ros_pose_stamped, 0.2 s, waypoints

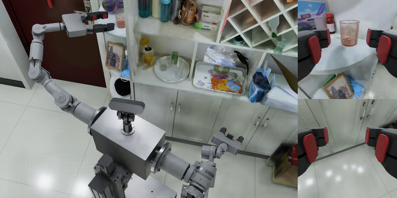R 715 -414 -523, 76 -2 -65, -3 -100 0, 106. L 696 591 63, 81 -56 -17, -57 -82 -5, 106. Base. Head 22 28. Camera -463 -467 1315, 49 32 -81, 54 -84 0
right_pose: {position: {x: 0.7145, y: -0.4138, z: -0.5226}, orientation: {x: 0.909, y: -0.011, z: 0.417, w: 0.007}}
right_gripper: {position: 0.1060}
left_pose: {position: {x: 0.6956, y: 0.5905, z: 0.0626}, orientation: {x: 0.725, y: -0.244, z: 0.620, w: 0.175}}
left_gripper: {position: 0.1060}
base: {forward: 0.0000, left: 0.0000, turn_left: 0.000}
head: {pan: 0.383, tilt: 0.489}

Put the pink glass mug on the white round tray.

right_pose: {position: {x: 0.7146, y: -0.4140, z: -0.5227}, orientation: {x: 0.909, y: -0.011, z: 0.417, w: 0.007}}
left_pose: {position: {x: 0.7226, y: 0.5681, z: 0.0562}, orientation: {x: 0.722, y: -0.250, z: 0.619, w: 0.181}}
head: {pan: 0.382, tilt: 0.488}
